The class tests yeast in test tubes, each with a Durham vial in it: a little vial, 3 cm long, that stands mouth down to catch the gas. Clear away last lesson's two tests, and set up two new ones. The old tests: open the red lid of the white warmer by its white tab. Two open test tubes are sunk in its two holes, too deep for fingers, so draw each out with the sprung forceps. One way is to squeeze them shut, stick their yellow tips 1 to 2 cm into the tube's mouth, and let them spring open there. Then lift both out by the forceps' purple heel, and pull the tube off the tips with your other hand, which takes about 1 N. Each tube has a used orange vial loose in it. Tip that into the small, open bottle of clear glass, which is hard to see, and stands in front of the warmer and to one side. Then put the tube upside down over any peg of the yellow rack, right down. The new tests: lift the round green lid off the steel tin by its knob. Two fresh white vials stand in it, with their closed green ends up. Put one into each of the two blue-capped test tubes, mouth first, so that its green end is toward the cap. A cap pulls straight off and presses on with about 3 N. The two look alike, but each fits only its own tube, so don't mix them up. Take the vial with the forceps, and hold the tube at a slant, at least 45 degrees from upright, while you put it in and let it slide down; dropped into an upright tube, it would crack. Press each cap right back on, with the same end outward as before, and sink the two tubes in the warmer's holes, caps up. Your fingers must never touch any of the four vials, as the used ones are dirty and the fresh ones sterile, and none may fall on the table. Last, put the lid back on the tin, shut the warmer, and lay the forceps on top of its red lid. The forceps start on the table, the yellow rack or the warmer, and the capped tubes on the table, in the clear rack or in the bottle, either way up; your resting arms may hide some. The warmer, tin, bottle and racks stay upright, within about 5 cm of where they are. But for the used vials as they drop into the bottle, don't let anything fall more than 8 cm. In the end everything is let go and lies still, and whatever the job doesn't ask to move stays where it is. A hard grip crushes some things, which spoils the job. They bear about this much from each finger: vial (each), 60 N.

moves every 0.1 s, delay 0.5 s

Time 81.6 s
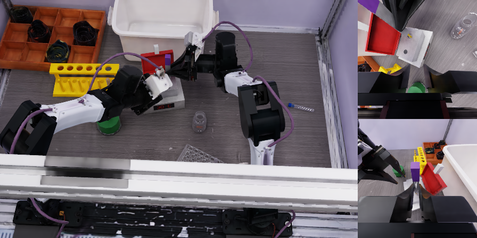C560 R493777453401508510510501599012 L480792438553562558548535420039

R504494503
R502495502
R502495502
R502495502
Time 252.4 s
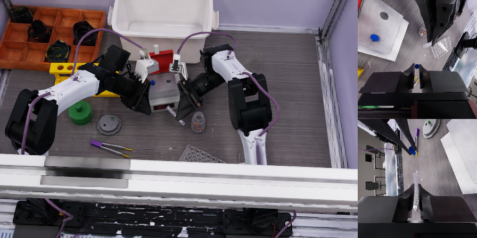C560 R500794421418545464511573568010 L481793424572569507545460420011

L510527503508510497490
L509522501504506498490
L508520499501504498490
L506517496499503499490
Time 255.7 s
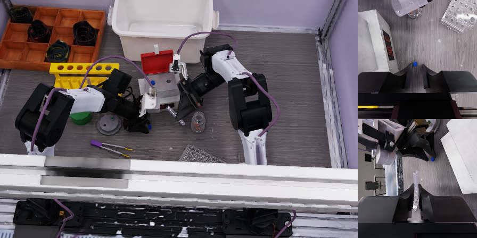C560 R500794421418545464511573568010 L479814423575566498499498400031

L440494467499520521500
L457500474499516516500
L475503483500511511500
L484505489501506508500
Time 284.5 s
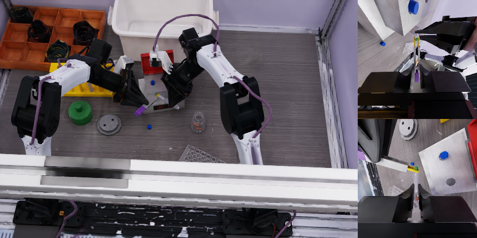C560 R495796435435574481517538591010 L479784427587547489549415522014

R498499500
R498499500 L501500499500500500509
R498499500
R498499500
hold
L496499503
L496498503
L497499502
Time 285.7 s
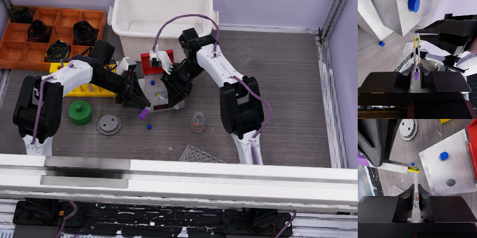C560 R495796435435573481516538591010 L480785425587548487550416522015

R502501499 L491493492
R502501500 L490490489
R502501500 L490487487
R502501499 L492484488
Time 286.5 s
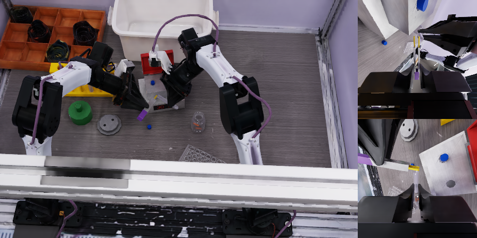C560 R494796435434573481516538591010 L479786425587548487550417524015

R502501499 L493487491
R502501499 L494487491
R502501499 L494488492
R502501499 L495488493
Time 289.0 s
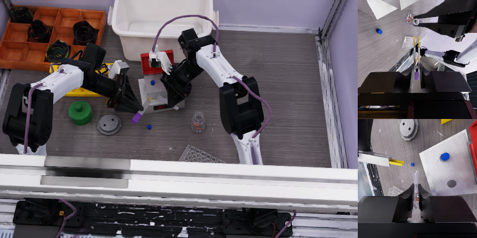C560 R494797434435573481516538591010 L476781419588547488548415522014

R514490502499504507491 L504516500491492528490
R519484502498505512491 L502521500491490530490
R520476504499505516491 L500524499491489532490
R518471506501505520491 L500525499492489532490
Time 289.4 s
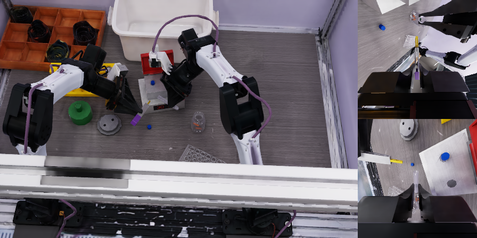C560 R494797434435573481516538591010 L475782417585552487553420527012

R514470503501504521491 L499524500494488533490
R512471499500503521491 L498524501495488533490
R507475500500502519491 L497524501497487533490
R503478499500501517491 L497523502499487533490
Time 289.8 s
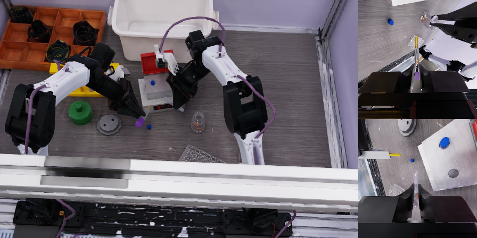C560 R500797434433572481520542589010 L476784415573567485567434535012

R498483498501499513491 L496523501502486533490
R494486497501499510491 L496523502504486534490
R493487497501498508491 L495522503507486533490
R492488497501498507491 L495522505508486532490
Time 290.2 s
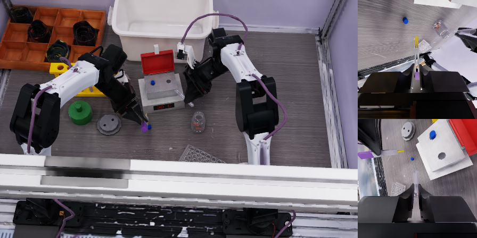C560 R508792436423562487521545587010 L477789413555582485578455543012

R493488498502498506491 L493521505511485532490
R493488499502499506491 L493521506514485532490
R494489500502499505491 L493520506516486531490
R495492500501499504491 L493518508518486529490
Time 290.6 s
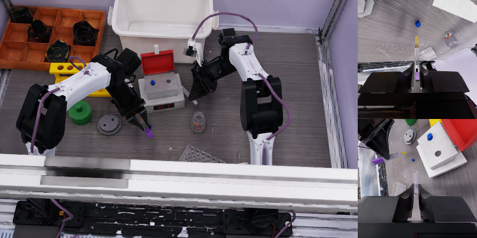C560 R511790437418556488520547586010 L478794411534593487584476549012

R497496500 L492517510521487528490
R498499501 L492516510524487527490
L492515511526488526490
L492515511528489524490
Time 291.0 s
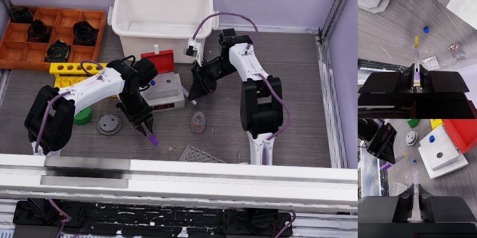C560 R510788436417554488518548586010 L479799408512599495583493555012

R500501502 L491515512527490522490
R500501502 L489516513527491520490
R500502501 L487517513522493517490
R500502501 L486518513518494514490
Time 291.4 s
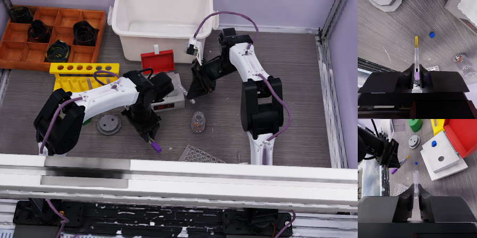C560 R509787436415551487516548586010 L480804406491599508579503561012

R500503500 L489514515515496511490
R500503500 L492512515513497508490
R500504500 L493511514511498507490
R500504500 L493512512510499507490
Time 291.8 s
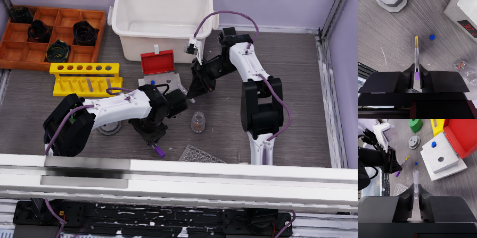C560 R509786436415551488516547587010 L481808405476594523575503566012

R500503500 L493512511510499507490
R500503500 L493511511510499508490
R500503500 L493510511509499507490
R500503500 L493508512509499507490
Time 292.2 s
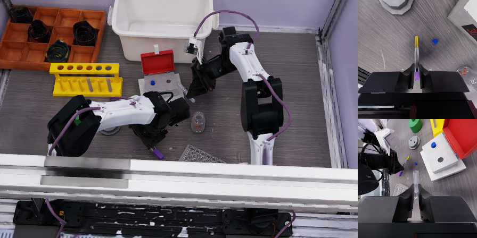C560 R509786436415551488516547587010 L479811405471592528573503568012

R500503500 L493506511509500507490
R500503500 L493505510509500507490
R500503500 L492505510509500508490
R501503500 L492504510509500508490
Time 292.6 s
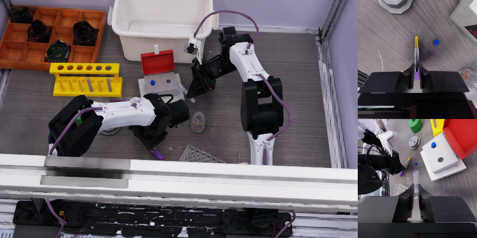C560 R509786436415551488516547587010 L479813406471591528573502568012

R501503500 L492504510509500508490
R501502500 L493503510508500507490
L493501509507500506490
L493502509506499505490
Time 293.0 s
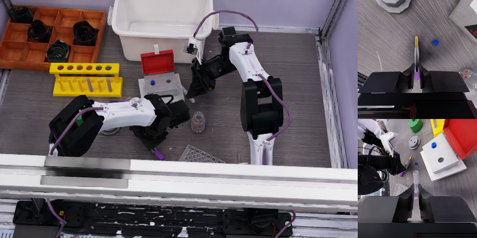C560 R509786436415551487515547587010 L480814406471591528573502569012

L493502509505499505490
L494502507504500504490
L495500507504500503490
L496499505502500502490
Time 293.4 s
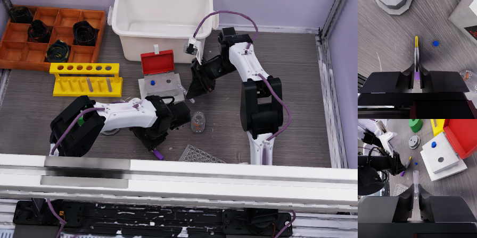C560 R509786436415551487515548587010 L479815406469590531573502568013

L498500502
hold
hold
hold
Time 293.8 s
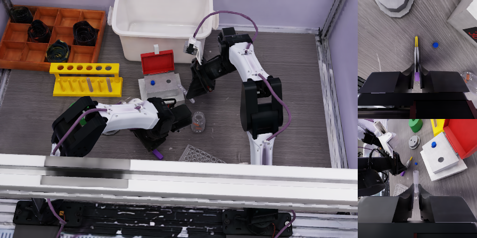C560 R509786436415551487515548587010 L478815407466588534573501568013

L500500500499500500528
L500500499499500500528
L500500499499500500524
L503496498
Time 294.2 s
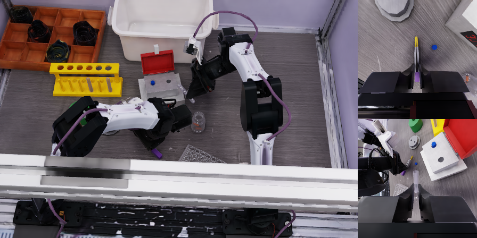C560 R509786436415551487515548587010 L478815408465586536573501568013

L503495498499500497500
L503495498499500497500
L503495498499500497500
L504490497
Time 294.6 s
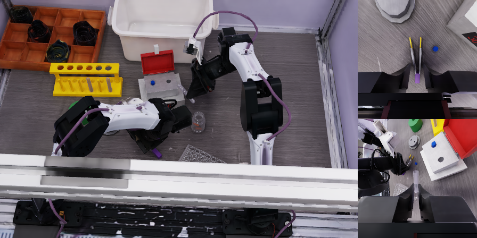C560 R509786436415551487516548587010 L477816409463586536573503568038

L506485495
L509474497501502499500
L513463500503503500500
L518456517510509504490
L517456531517514510490
L508471535517515513493
L500490533514514515500
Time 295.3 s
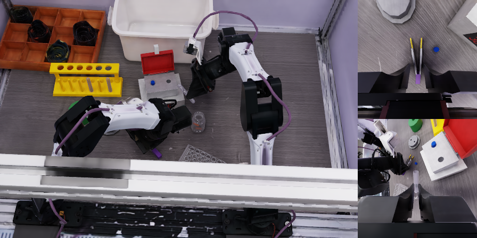C560 R509786436415551487516547587010 L476816408462585536573504569039

L494505522508510513500
L497509516505507508500
L499506512504505504500
L499504508503503503500
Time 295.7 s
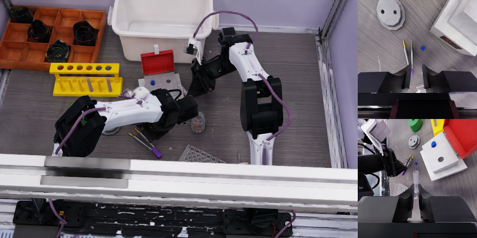C560 R509786436415551487516547587010 L482805415464582545576497565030

L499504505502503503500
L500503503502502503500
L500503503502502502500
L500504503501502502500
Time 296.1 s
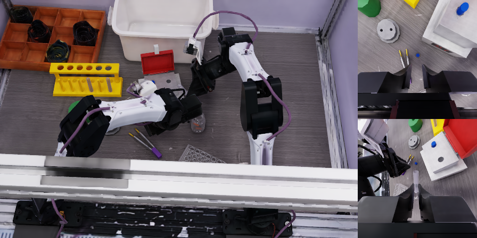C560 R509786436415551487516547587010 L481804420461574554581501558030

L501503502
L500503501
L500502500
hold
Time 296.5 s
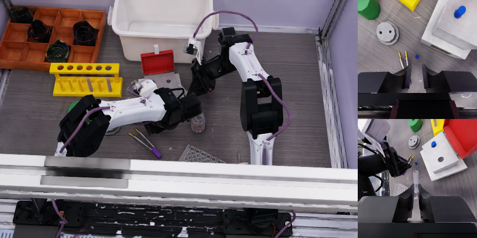C560 R509786436415551487516547587010 L481804421461574555582501558030

hold
hold
L499503500
L498507501
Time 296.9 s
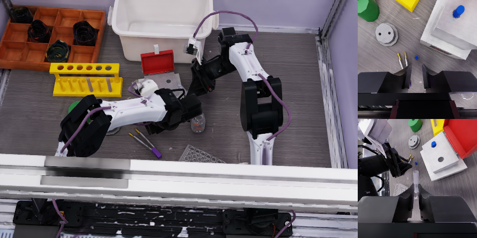C560 R509786436415551487516547587010 L481805422460573556583501556030

L496513504
L496517507
L496515508
L497514509
L499511508
L500509507
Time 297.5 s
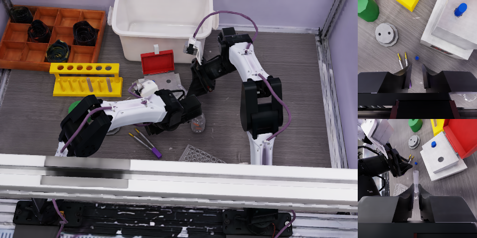C560 R509786436415551487516547587010 L480807422460572556583502556030

L500508506
L499507506
L498507506
L498507506
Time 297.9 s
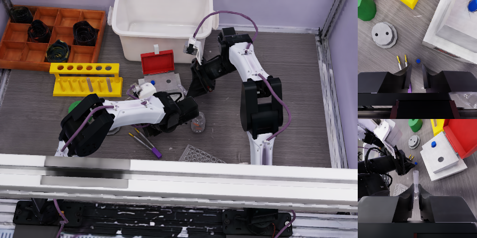C560 R509786436415551487516548587010 L478811423460572556583503556030

L498506506
L499504505
L500502504
L500501503
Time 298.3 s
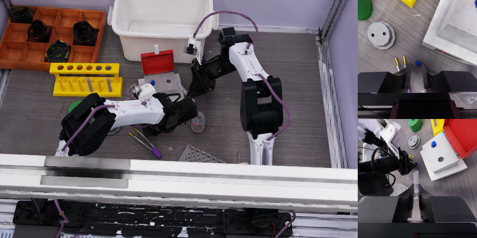C560 R509786436415551487516548587010 L478814424460573556583503556030

L500501502
L499501502
L499500502
hold
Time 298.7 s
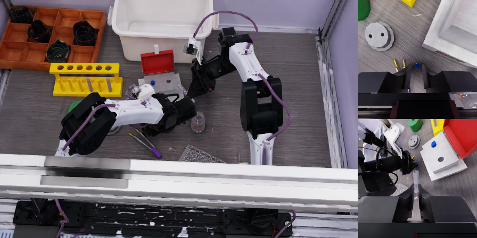C560 R509786436415551487516548587010 L477816425460573556583503556030

L499500501500500500470
L500500500501500500470
L501500500501500500481
L500500500500500500489
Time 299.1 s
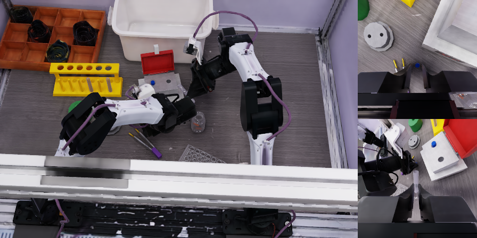C560 R509786436415551487516548587010 L478816426460573556583502556030

L501500499500500500489
L501500499500500500489
hold
hold
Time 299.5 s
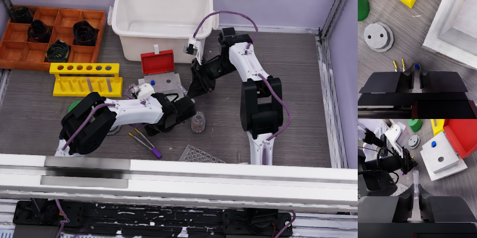C560 R509786436415551487516548587010 L477816426460572556583502556011

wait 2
L502495499
L503490498
L504479501498501497490
L504469503496501494490
L511458508489505482490
L516449513482508471490
L521443516480514461490
L529441517482520455490
L537444514488529451490
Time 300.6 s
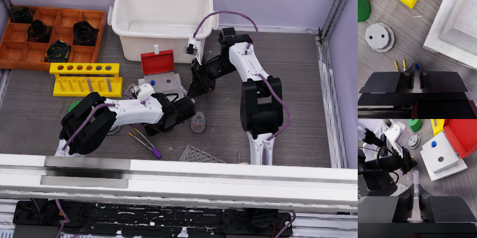C560 R509786436415551487516548587010 L477815426459572556583503556011

L541448510492536450490
L541450508500541451490
L542446511507544450490
L543442511516545452490
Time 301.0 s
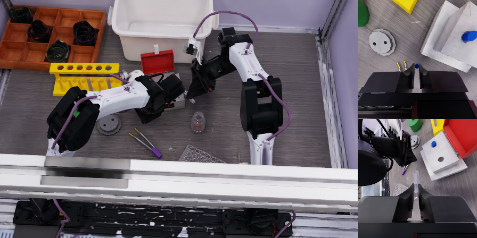C560 R509786436415551487516548587010 L476807431475586545584495555011

L542436512522544453490
L541432512529544456490
L538429511534543457490
L535435508533537463490
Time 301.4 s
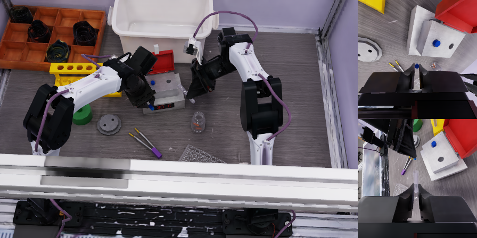C560 R509786436415551487516548587010 L480798436520591536586466538011

L532445504530531470490
L528458498522524478490
L524470495516518484490
L518479493510513489490
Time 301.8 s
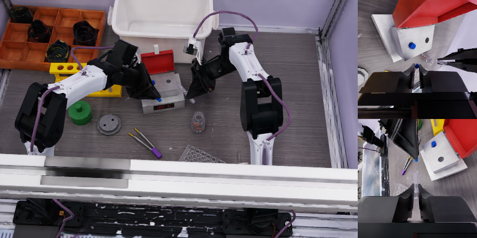C560 R509786436415551487516548587010 L487791441561573532575435507011

L514482492508511491490
L511482493507510492490
L510483492506510492490
L510484492506509493490
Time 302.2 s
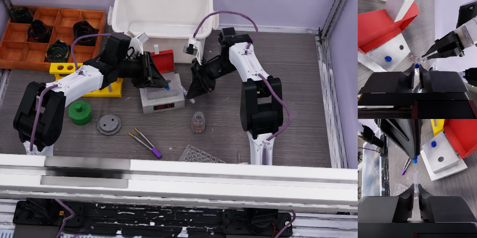C560 R509786436415551487516548587010 L494781444581550530558422477011

L509484492505509493490
L508486493505508494490
L507488493503507495490
L505492494502505497490
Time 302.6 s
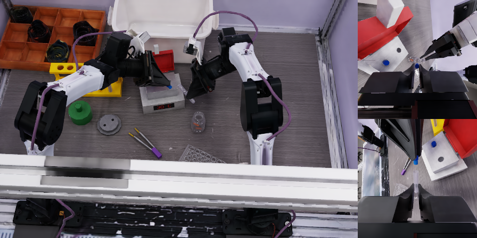C560 R509786436415551487516548587010 L495780445583548530555421473011

L503494496501503498490
L501496498
L499498500
L499499501
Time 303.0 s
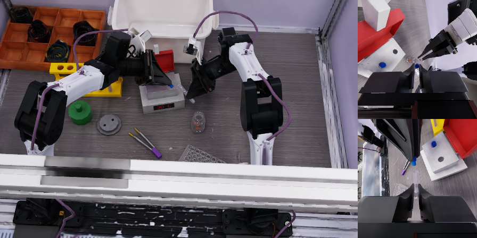C560 R509786436415551487516548587010 L496778444586543527551420468011

L499499501
L499499501
L499499501
L499499501
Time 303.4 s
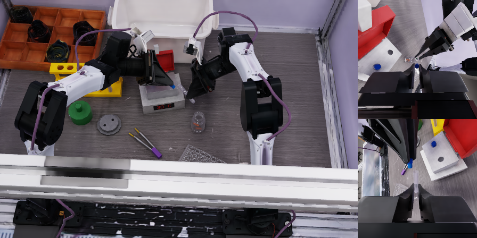C560 R509786436415551487516548587010 L498777442588541524547419465011

L499499501
L499499501
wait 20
L500498501
L501498501
L503498504500499501490
L505498506
L505498508
L507496509502500501490
L509499510
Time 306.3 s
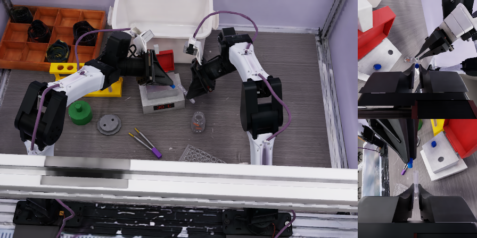C560 R509786436415551487516548587010 L497777443588541525547419465011

L509502509
L509507508
L508512507499501503490
L507515506498501503490
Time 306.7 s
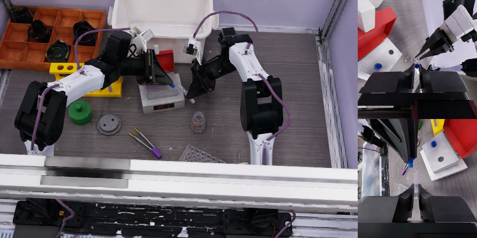C560 R509786436415551487516548587010 L497776443587542526548420465011

L506515506498501503490
L505515505
L505514506
L505513506
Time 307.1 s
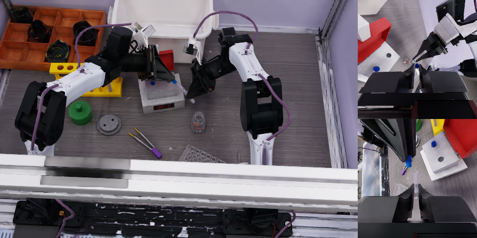C560 R509786436415551487516548587010 L499773444588540527548420463011

L504512505
L502508502
L501502501
L500497501
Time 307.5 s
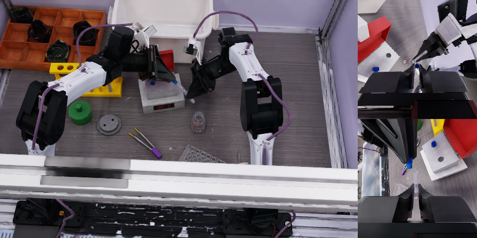C560 R509786436415551487516548587010 L499774445587542526549420465011

L500497501
hold
hold
hold
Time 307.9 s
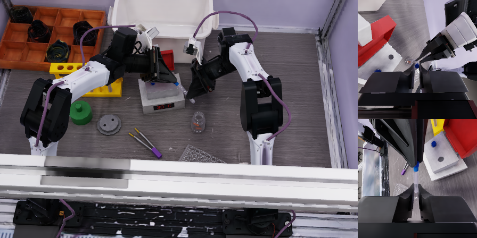C560 R509786436415551487516548587010 L500777446586544525550421465011

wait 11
L501499499
hold
L502500499
L502501498
L503501498
L504502497
L504503497500501500490
L504505497
L502505498
L502505498
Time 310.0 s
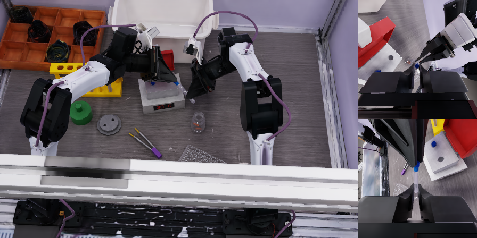C560 R509786436415551487516548587010 L501777446587544525550421464011

L502506499
L502506499
L501506499
L501506499
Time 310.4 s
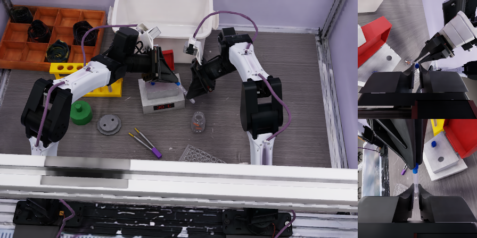C560 R509786436415551487516548587010 L501777445587543524549421464011

L501506499
L501506499
L501506499
L501506498
L501506498
L501505497
L501504497
L500502498
hold
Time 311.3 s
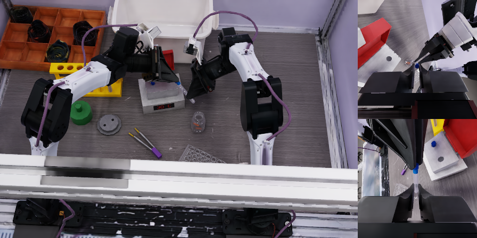C560 R509786436415551487516548587010 L502777446587543525549421463011

hold
hold
hold
hold
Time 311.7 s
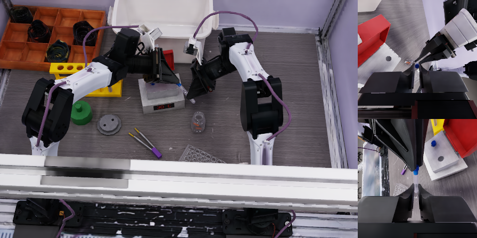C560 R509787436415552487516548586010 L502778445587543524549421463011

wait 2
L499501499
L500502499
L502503498
L503504497
L504505497
L505506496
L506506495
L506506495
R499498500 L506505495
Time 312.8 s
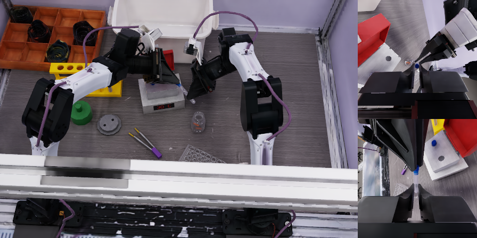C560 R509787436415552487516548586010 L502778445587543524549421463011

R498498500 L505505495
R498498500 L505505496
L503503498
R499498501 L503503498
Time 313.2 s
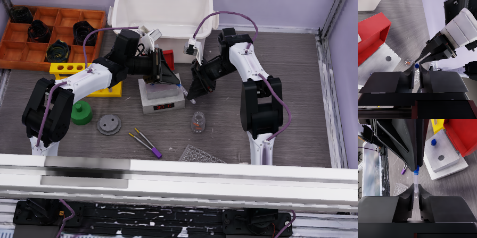C560 R509787436416552487516548586010 L503779445587542525549421464011

R499499501 L503503498
L503503498
R499498501 L502502498
R498498501 L502502498
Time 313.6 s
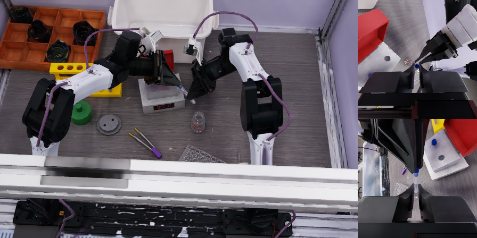C560 R509787436416552487516548586010 L503779444587543524549421464011

R498498500 L502502498
R498498500 L501502498
R498498500 L501502498
R498498500 L501502498
R498498500 L501502498
